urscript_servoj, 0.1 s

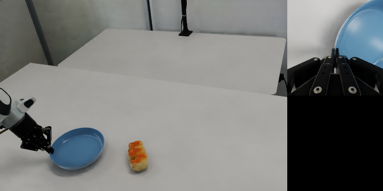R joints 21 -10 6 -150 -35 138 17, 412 134 42, 22 -32 -92, 56 -73 39, 3. Camera -12 -619 736, 67 49 -55, 51 -85 -13
servoj([0.3666, -0.1753, 0.1067, -2.6157, -0.6056, 2.4046, 0.2907])
rq_move(246)

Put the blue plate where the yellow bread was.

servoj([0.3569, -0.1647, 0.1133, -2.6410, -0.6725, 2.4526, 0.3539])
rq_move(254)
